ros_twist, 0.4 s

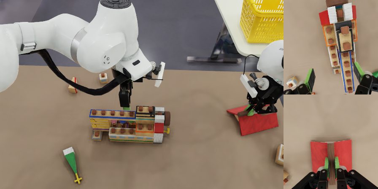R 520 -411 65, -8 25 -96, 95 30 0, 15. L 490 34 158, 0 -4 -100, -100 3 0, 84. Camera 12 -32 778, 62 3 -78, 4 -100 0

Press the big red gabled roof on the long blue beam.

right_twist: {linear: {x: -0.007, y: 0.038, z: 0.095}, angular: {x: 0.01, y: 0.01, z: -0.02}}
right_gripper: {position: 0.000}
left_twist: {linear: {x: 0.036, y: 0.060, z: -0.019}, angular: {x: -0.05, y: 0.01, z: -0.01}}
left_gripper: {position: 0.084}
